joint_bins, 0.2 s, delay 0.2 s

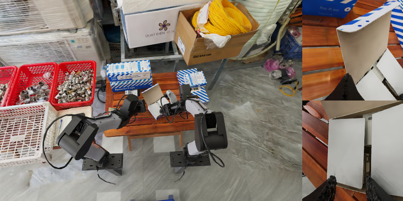R joints 4 84 40 -30 -39 -14, 260 -105 64, 17 64 -75, 46 -73 -51, 35. L joints -37 84 30 18 -3 -37, 312 7 84, 67 -45 -59, -17 -87 47, 0. Camera -166 -27 983, 48 -1 -88, -3 -100 -1

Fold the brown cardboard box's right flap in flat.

110 132 146 101 124 105 134 134 137 131 134 130 155 0
